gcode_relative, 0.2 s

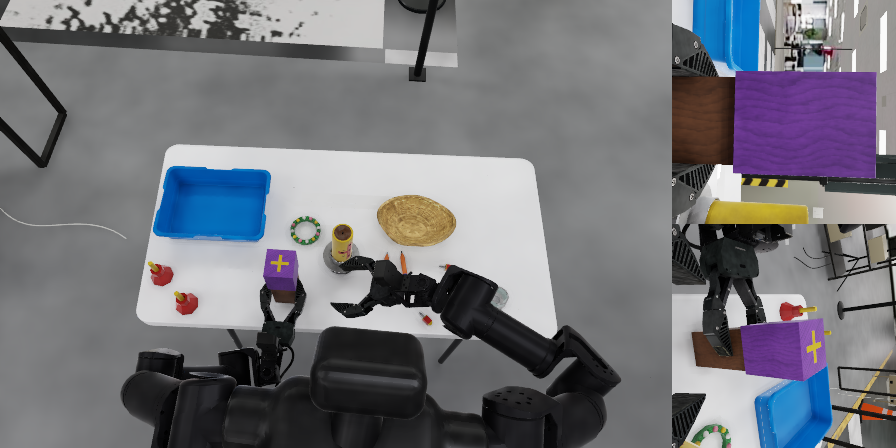R 345 56 184, 10 83 -54, 99 -13 -1, 95. L 378 196 94, 100 3 2, 3 -100 1, 65. Camera -26 35 1298, 44 3 -90, 9 -100 1

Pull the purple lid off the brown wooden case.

T1 G91 G1 X5.3 Y16.7 Z5.5 A0.7 B0.1 C1.9 S96.2
T2 G91 G1 X0.0 Y0.0 Z0.0 A0.0 B0.0 C0.0 S51.3
